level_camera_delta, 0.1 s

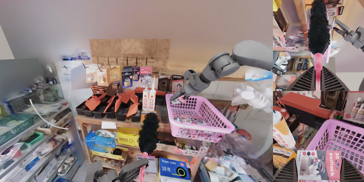R 287 306 616, -18 77 61, 96 0 28, 101. L 37 421 263, 86 1 51, 3 -100 -1, 12. Base. Camera 492, 0 37 93, 100 -1 0

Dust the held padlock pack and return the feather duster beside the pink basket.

R464492480503492501488 L459491500499504499488 B500500500
